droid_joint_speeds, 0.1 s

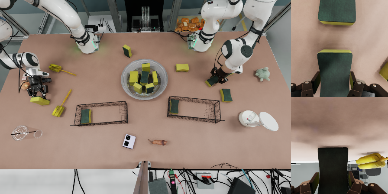R joints -51 31 5 -132 114 118 16, 527 -800 57, 91 22 -35, -23 97 1, 60. L joints 1 4 6 -162 -1 166 -114, 358 580 28, 0 0 -100, 85 52 0, 59. Camera 829 25 931, -34 -1 -94, 0 100 -1

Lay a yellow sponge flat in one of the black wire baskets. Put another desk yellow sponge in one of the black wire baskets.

[0.00, -0.02, 0.00, -0.01, -0.01, 0.01, 0.02, 0.78, 0.00, -0.02, 0.01, -0.03, 0.02, 0.01, -0.03, 0.81]
